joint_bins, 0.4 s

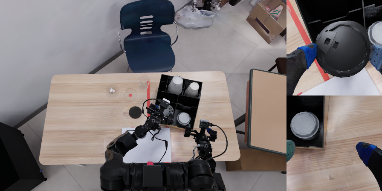R joints -26 31 6 107 32 -14 -35, 262 -268 135, 69 -11 -72, -16 -99 0, 94. L joints -34 -5 57 79 -29 24 52, 357 -73 159, 57 -34 -75, -51 -86 1, 75. Camera -20 46 1293, 38 0 -92, -1 -100 0

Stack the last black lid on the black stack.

128 128 128 128 128 128 128 255 126 145 129 96 128 123 111 169
